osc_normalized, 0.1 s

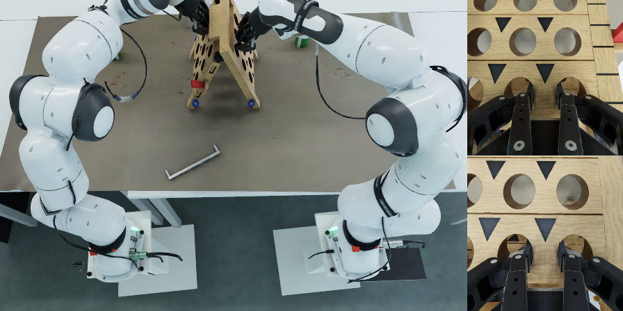R 547 -12 250, 1 61 -79, -100 0 -1, 33. L 610 61 253, -1 -52 -86, 100 0 -1, 33. Camera -228 -16 1160, 39 1 -92, -1 -100 -2

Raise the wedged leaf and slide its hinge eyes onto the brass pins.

[0.000, 0.000, 0.000, 0.000, 0.000, 0.000, 1.00, 0.000, -0.003, -0.001, 0.000, 0.000, 0.000, 1.00]
